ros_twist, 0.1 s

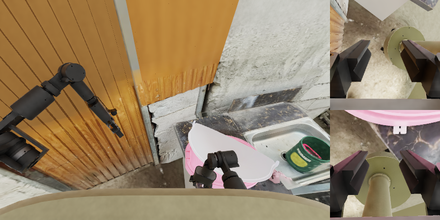R 388 -185 86, 2 -2 -100, -40 -92 1, 41. L 550 231 377, -14 -37 -92, -80 -50 32, 42. Base. Camera 117 1 1018, 67 0 -74, 0 -100 0

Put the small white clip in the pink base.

right_twist: {linear: {x: -0.015, y: -0.114, z: -0.179}, angular: {x: 0.00, y: 0.10, z: 0.19}}
right_gripper: {position: 0.043}
left_twist: {linear: {x: 0.000, y: 0.000, z: 0.000}, angular: {x: 0.00, y: 0.00, z: 0.00}}
left_gripper: {position: 0.044}
cmd_vel: {linear: {x: 0.000, y: 0.000}, angular: {z: 0.00}}
